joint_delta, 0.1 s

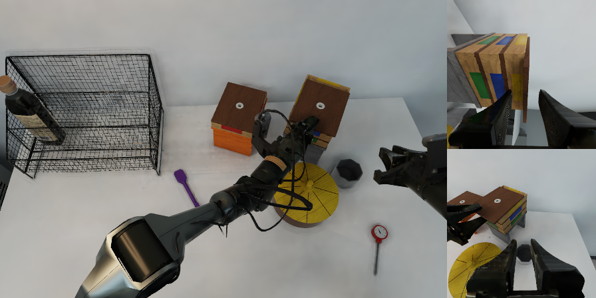R joints -28 59 -40 56 35 -71, 313 -337 248, 84 10 -53, 12 -99 0, 21. L joints -54 128 -92 -22 -32 -74, 416 -205 197, 73 -68 -8, 6 -5 100, 36. Camera 25 15 792, 50 -3 -87, -5 -100 0

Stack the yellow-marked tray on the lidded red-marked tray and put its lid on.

R500500500500500500501 L485519507472421520499
